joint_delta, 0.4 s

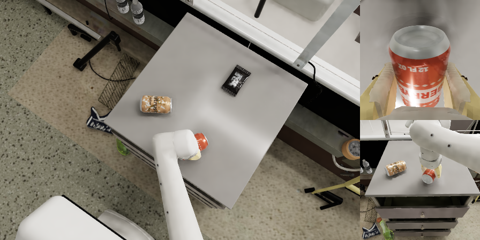R joints 7 7 35 81 -21 84 -108, 541 -73 39, 22 -9 -97, 49 87 3, 66. Camera 345 -153 1202, 22 14 -97, 55 -84 0

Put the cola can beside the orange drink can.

R526490497459503549504493
